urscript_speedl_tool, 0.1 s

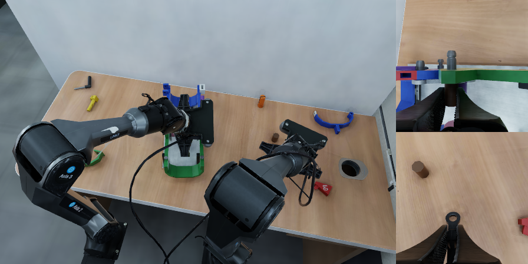R 255 737 412, 20 89 41, 85 5 -52, 11. L -12 705 499, 24 86 45, 2 46 -89, 14. Camera 807, 1 82 57, 100 -1 0

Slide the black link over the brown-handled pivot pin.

speedl(in_tool([-0.030, -0.111, 0.029, 0.40, -0.20, 0.49]), a=5) # right
rq_move(255) # right
speedl(in_tool([0.000, 0.000, 0.000, 0.00, 0.00, 0.00]), a=5) # left
rq_move(255) # left
